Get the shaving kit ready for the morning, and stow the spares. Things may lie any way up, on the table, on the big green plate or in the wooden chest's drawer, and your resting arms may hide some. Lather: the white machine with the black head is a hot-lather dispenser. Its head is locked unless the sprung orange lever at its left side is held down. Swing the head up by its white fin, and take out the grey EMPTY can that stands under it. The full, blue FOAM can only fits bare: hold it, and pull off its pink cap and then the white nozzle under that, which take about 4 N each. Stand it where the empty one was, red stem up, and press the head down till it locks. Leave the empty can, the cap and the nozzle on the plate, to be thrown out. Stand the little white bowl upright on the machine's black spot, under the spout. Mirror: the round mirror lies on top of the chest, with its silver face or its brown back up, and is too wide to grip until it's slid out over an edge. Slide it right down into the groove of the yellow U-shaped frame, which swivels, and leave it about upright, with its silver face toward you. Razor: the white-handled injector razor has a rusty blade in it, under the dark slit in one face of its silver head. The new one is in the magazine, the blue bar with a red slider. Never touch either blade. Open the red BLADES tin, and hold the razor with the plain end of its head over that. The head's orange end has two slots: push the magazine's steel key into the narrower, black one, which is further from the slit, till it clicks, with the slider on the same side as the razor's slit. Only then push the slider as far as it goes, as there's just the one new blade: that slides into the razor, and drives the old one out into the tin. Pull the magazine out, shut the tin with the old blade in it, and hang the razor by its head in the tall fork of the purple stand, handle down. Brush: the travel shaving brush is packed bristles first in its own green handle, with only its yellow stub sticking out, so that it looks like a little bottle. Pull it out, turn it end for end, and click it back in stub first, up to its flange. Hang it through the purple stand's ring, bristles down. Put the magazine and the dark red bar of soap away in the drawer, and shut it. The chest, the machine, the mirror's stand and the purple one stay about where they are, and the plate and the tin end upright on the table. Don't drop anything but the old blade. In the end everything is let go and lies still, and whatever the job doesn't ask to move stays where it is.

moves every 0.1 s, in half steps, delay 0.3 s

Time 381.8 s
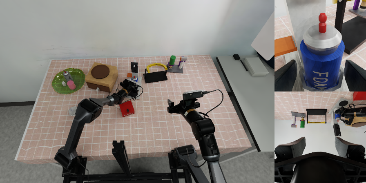C557 R547664343485556582402502480071 L497729415546535582587500451065

L504480502
L502478500
L500478498
L493474486
L485470471
L472460457500500496500
L466446448500500494500
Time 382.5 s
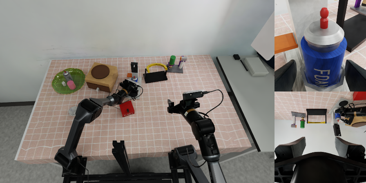C557 R547664343485556582402502480071 L496729415545536582588500452065

L457430444494498490530
L451422444489496487530
L441426443481492487516
L435438441475490487500
L431452439473488489500
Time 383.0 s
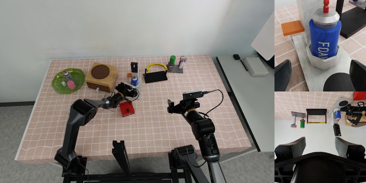C557 R547664343485556582402502480071 L489726404544542580588498453086

L431462441472486491500
L425474446472482495500
L420484450470476495500
L402492449466468496500
L390498447462460498500
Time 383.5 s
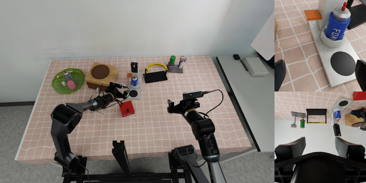C557 R547664343485556582402502480071 L474718392539555574592485463094

L371500436460450500500
L357502425458444502500
L350500413460436502500
L348498407464434504500
L352500407470430509500
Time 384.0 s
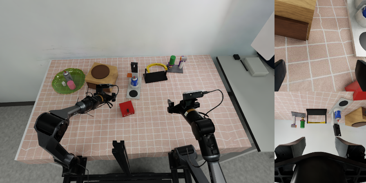C557 R547664343485556582402502480071 L452719381520575564598479494094

L356504411473428511500
L365514429481426513500
L372520448487428517500
L393520471495438518500
L409522484501448518500
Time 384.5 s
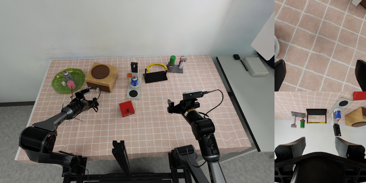C557 R547664343485556582402502480071 L421721363488589543589491544094

L436518493503464512500
L456512496504476508500
L478504499504488504500
L490500500502494502500
L496498500
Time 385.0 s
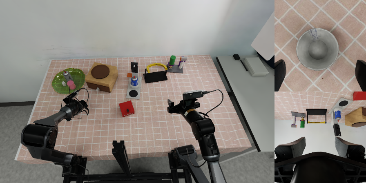C557 R547664343485556582402502480071 L402726357464588531567501574094

hold
hold
hold
L498500504
L496504506
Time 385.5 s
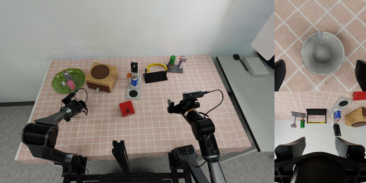C557 R547664343485556582402502480071 L400726357462587530564502577094

L491516512502502502500
L489524517
L489532521
L489534521504504498500
L491530518504504498500
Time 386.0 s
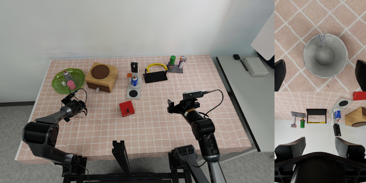C557 R547664343485556582402502480071 L398728357460587529563503577094

L493526516
L497520512
L500514508
L502508504
L504506502
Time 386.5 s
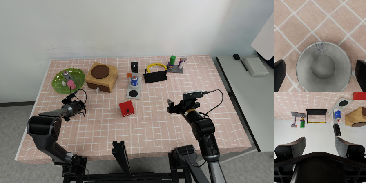C557 R547664343485556582402502480071 L396734361460587531564502577094

L504504502
L506504502
L506502502500502498462
L506502502500502498462
L504502502500502498477
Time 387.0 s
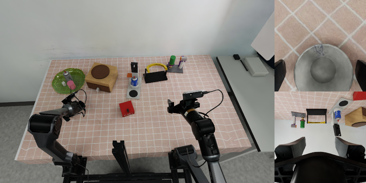C557 R547664343485556582402502480071 L395735361460586531564502577094

L504502502500502498488
L506502502502502498488
L506502502502502498488
L506502502
L506502502
L506500502
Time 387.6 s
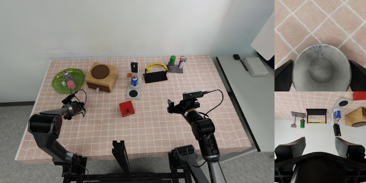C557 R547664343485556582402502480071 L395735361460586531564502577070

L504500500
L504490500
L504480502
L512462507500506498490
L517446513500508498490
L547440530498524498490
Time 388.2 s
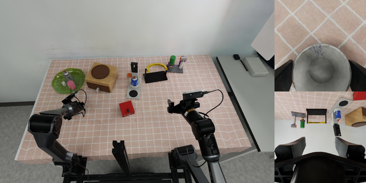C557 R547664343485556582402502480071 L395735361460586531565502576070

L574442544496540498490
L615448558496560498490
L641452563496572498490
L661454558498580498490
L670458550498582498490
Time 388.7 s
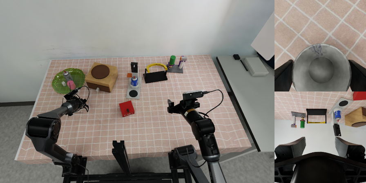C557 R547664343485556582402502480071 L403727365466588533575504566070

L674460536498584498490
L677458527500584498490
L675458520504580496490
L673458518506576496490
L663470532506562496490
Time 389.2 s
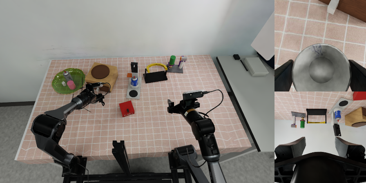C557 R547664343485556582402502480071 L435719375489589543599504517070

L656478546506552494490
L639496561506540494490
L627508570506532494490
L617520570506526496490
L611524563506524494490
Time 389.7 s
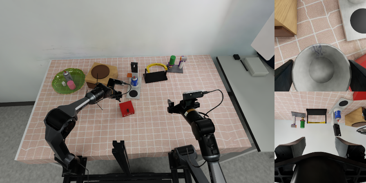C557 R547664343485556582402502480071 L467715382511589545596502471070

L600522551506520494490
L590520542506518494490
L567510527504514494490
L549500518504510496490
L532490510504506496490
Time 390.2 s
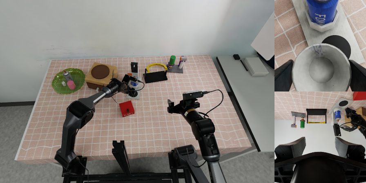C557 R547664343485556582402502480071 L488724395520588544590502456070

L522482505504504496490
L516480503504504494490
L514480503504504494490
L514480503504502496490
L514480503504502496490
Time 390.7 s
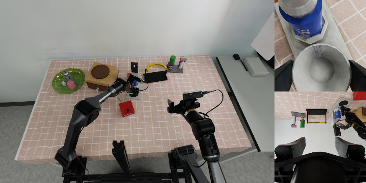C557 R547664343485556582402502480071 L493727398522588543588502452070

L512480503504502496490
L514480503504502494490
L514480503504502496490
L512482503504502496490
L514480503504502496490
L514480503504502496490
L514480503504502494490
L512482503504502494490
L512482503504502496490
L512482503504502496490
L512482503504502494490
L512482503504502496490
L512482503504502496490
L512482505504502494490
L512482503504502496490
L512482503504502496490
L512482505504502496490
L512482503504502496490
L512482503504502496490
L512480505504502496490
L512480503504502496490
L512480503504502496490
L512482505506502496490
L512482503506502496490
L512482503504502496490
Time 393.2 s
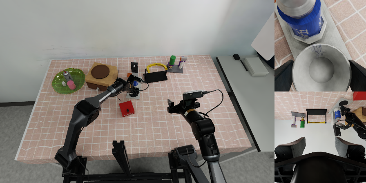C557 R547664343485556582402502480071 L494727397522588542587502451070

L514482503504502494490
L514480503504502494490
L512480505506502496490
L512480505506502496490
L512480505504502496490
L514480503504502494490
L514484503504502494490
L516488505
L518500503502500498490
L520510503500500498490
R498500500 L522514503
R498500502 L518512503500502498490
R479490521496490498500 L518506505
R464482542494482496500 L516498507504502496490
R432470587490464494460 L514498505
R406464620488454495460 L514498503
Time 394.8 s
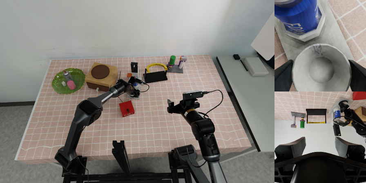C557 R546663343484556581402501480071 L495733397521589540588501452070

R395468651492448498460 L512498503504502496514
R392478665496446500462 L512498501504502496514
R398496673502448502475 L512496501502502496510
R403510676504450504493 L512492501
R413530674510456508500 L508478496
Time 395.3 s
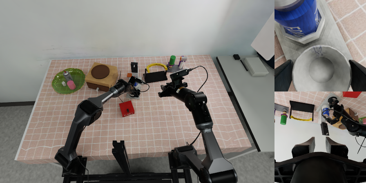C557 R531658363466563570411502455016 L495733398521589541588501452077

R422540672512458511500 L504464490
R436554659514466511500 L495444486
R447560648515470511500 L489426483
R458556616515476511500 L472418497504498494460
R467550595514482509500 L457420510504496494460
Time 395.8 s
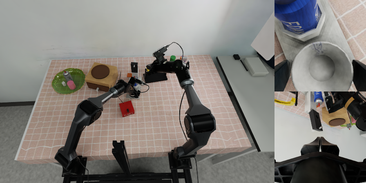C557 R512665400443560556430499429000 L494733397521589540588501452082

R469540569512488507500 L437422527504496494460
R465532552508492504500 L420422538504496492460
R463526526504496502500 L408414542506496490464
R458524502500498500500 L404408541508496490481
R463524472496498494500 L396400541511496488500
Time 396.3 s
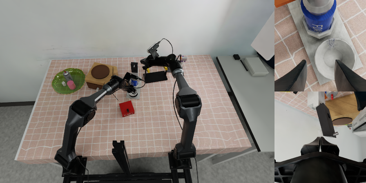C557 R505678421432553551440501420000 L486721398521589541588501453027

R470528451492496490500 L390396541513498489500
R479530437491498486500 L383410558517500489500
R481532431489496483500 L378426576521500489500
R479542431487496483500 L373460594525500489500
R477550433485494483500 L371488604525498489500
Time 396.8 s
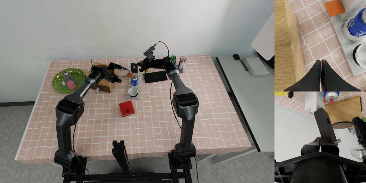C557 R501685420434555551439502420000 L463707407524586545590497457000

R479560439483496483500 L375506598524498493500
R479566445483496481500 L381508592524496495500
R478574451483494481500 L396498577524496497500
R478582457483494483500 L407492566524496497500
R478578465485494485500 L436488547520498497500
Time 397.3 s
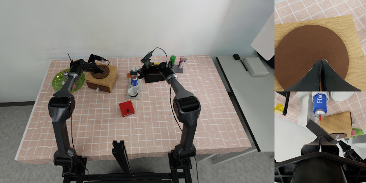C557 R501692410442566548439503421000 L435704425527579555591497460000

R479576473486494489500 L456484534516498499500
R481562479488494493500 L481480521512500499500
R483546483492496496500 L495476514510500498500
R483528487494494498500 L503476512508500498500
R483518487496494498500 L504476510508500498500
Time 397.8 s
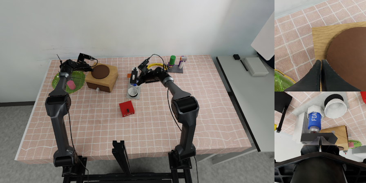C557 R500704405449575542439503421000 L418708434526574562592499462000

R485514487496494498500 L504478510508500498500
R483512487496494498500 L504480508508500498500
R485496487496494500500 L504480508508500498500
R487480485496494500500 L504480508506500498500
R493458480496496500500 L504482506506498498500
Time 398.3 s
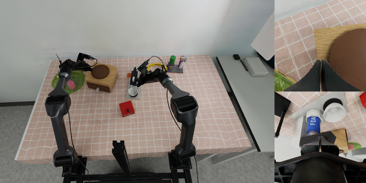C557 R500707405449576541439503421000 L417707435527573563592500462000

R503438476 L504482506506500498500
R507436476 L502482506
R511444481 L502480506506500498500
R509466486 L504482506
R506482492 L506480506506500498500
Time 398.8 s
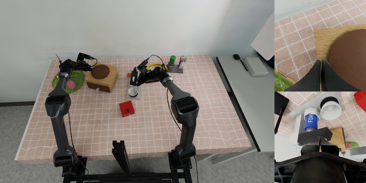C557 R499702402449577539440502420000 L417707435527573563592500461000

R500490494 L506482506
R500492496 L506482506
R500490496 L504482506
R500490496 L504482506
R500490496 L504482506
